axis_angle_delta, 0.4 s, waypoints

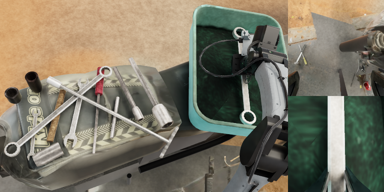R 448 -570 33, 43 -36 -83, -33 -92 23, 20. L 281 358 168, 46 1 -89, -1 -100 -1, 98. Camera 60 -7 752, 42 -24 -88, -26 -96 13

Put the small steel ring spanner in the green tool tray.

right position: 0.1 0.1 -0.4; rotation: 0.56 -0.22 0.80 0.6; gripper: 3.2
left position: 0.0 0.0 0.0; rotation: -0.14 -0.97 0.22 0.1
